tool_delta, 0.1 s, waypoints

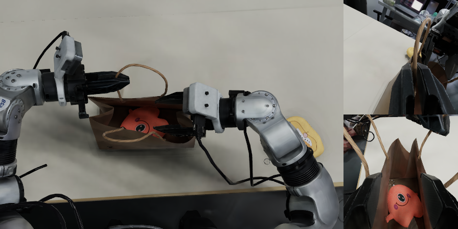R -18 750 183, -96 29 4, 5 4 100, 41. L -84 727 237, 98 14 12, 18 -44 -88, 4. Camera 936, 0 97 24, 100 0 0

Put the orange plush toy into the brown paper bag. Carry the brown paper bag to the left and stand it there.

R491502471499499499501 L500500500501500500496
